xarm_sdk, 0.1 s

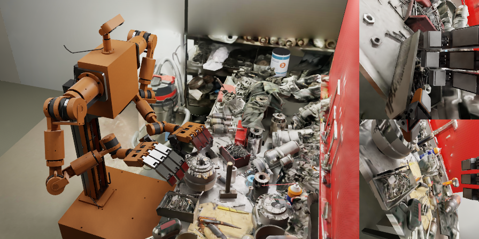R 465 -356 209, 55 25 -80, -37 93 3, 114, tips -129 -32 146, -226 -161 109, -205 -195 105, -176 -220 91. L 499 -94 59, 28 -7 -96, 92 29 25, 13, tips -133 67 122, -122 93 113, -85 106 114, -62 130 103. Camera 915 -1471 1281, -28 78 -56, 94 34 0
right.set_servo_cartesian([464.9, -356.2, 209.4, 177.6, 37.1, -159.9])
right.set_gripper_position(850)
right.move_thumb(-129.4, -32.0, 146.3)
right.move_index(-225.9, -161.4, 108.9)
right.move_middle(-204.5, -194.7, 104.6)
right.move_ring(-176.5, -220.3, 91.2)
left.set_servo_cartesian([499.0, -93.7, 58.5, 165.1, 8.1, 105.1])
left.set_gripper_position(90)
left.move_thumb(-133.4, 66.6, 122.4)
left.move_index(-121.9, 92.8, 112.9)
left.move_middle(-84.6, 105.8, 113.7)
left.move_ring(-62.2, 130.3, 103.0)

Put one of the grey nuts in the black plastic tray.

right.set_servo_cartesian([465.0, -356.3, 209.4, 177.6, 37.1, -159.9])
right.move_thumb(-129.5, -32.0, 146.3)
right.move_index(-225.1, -161.0, 109.5)
right.move_middle(-203.9, -194.3, 105.1)
right.move_ring(-176.2, -220.0, 91.0)
left.set_gripper_position(85)
left.move_thumb(-132.7, 66.1, 123.0)
left.move_index(-121.9, 92.8, 113.0)
left.move_middle(-84.8, 106.1, 113.8)
left.move_ring(-62.3, 130.4, 103.1)
